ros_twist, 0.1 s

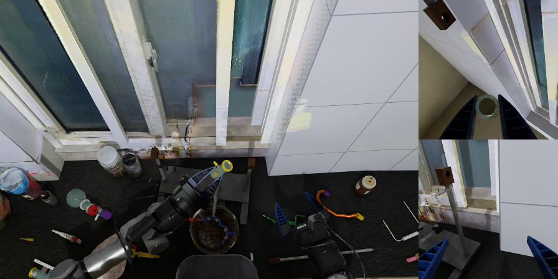R 362 -285 230, 93 34 -17, 34 -94 -4, 102. L 414 -34 366, 54 -74 40, 64 67 38, 26. Camera 45 -24 1316, 45 1 -89, -1 -100 -2

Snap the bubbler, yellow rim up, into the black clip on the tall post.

right_twist: {linear: {x: 0.079, y: 0.509, z: 0.360}, angular: {x: 1.18, y: -0.52, z: 1.18}}
right_gripper: {position: 0.102}
left_twist: {linear: {x: 0.000, y: 0.000, z: 0.000}, angular: {x: 0.00, y: 0.00, z: 0.00}}
left_gripper: {position: 0.000}
